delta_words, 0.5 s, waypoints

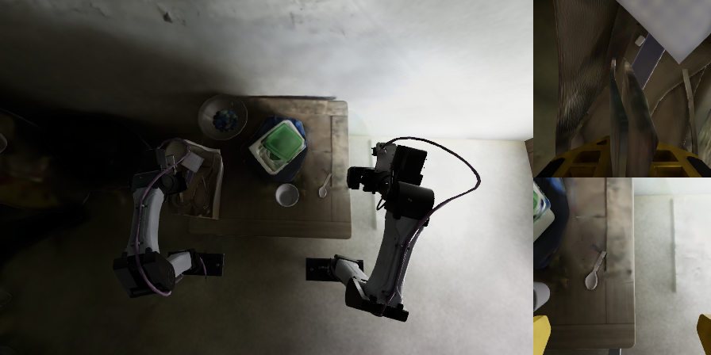R 287 747 209, 2 89 46, 100 0 -5, 94. L -334 931 230, -1 98 22, 96 -5 26, 12. Camera 1050, -2 96 26, 100 2 0

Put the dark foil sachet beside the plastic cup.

R right 0 L right 188 down 20 near 41 tipaway 2 cw 5 tipright 26 close 12
